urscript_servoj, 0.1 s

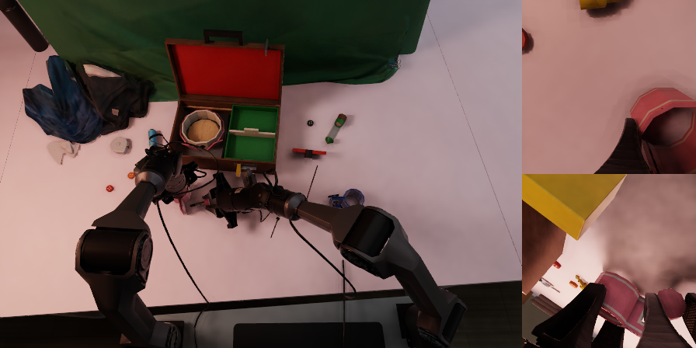R joints 52 132 -91 65 16 59, 329 192 30, 25 69 -68, -84 -19 -50, 23. L joints -5 109 -69 9 50 -53, 366 276 37, 10 10 -99, 66 -75 -1, 54. Camera -2 56 903, 42 -1 -91, -7 -100 -2
servoj([0.8999, 2.3010, -1.5821, 1.1313, 0.2829, 1.0229]) # right
rq_move(197) # right
servoj([-0.0833, 1.8995, -1.1983, 0.1599, 0.8724, -0.9319]) # left
rq_move(118) # left

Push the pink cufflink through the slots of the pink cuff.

servoj([0.9009, 2.3161, -1.5963, 1.1361, 0.2785, 1.0193]) # right
rq_move(214) # right
rq_move(136) # left
